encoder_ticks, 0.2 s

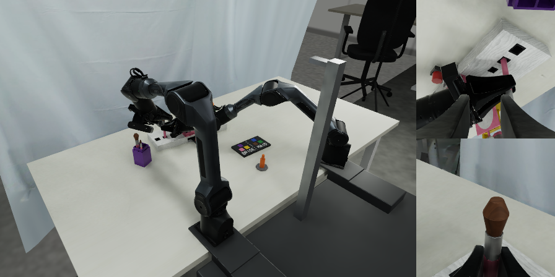R joints 15 145 -99 1 -27 0, 506 164 82, 73 64 -25, 66 -75 0, 10. L joints 5 101 -79 -33 60 -99, 407 242 174, 35 -42 -84, 84 54 7, 22. Camera -481 634 722, 69 -48 -54, -58 -82 0
2218,3700,920,2065,1741,2043,10,2103,3199,1148,1670,2736,925,22

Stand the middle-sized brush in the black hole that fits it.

2218,3700,920,2065,1742,2043,23,2096,3190,1158,1700,2721,946,38
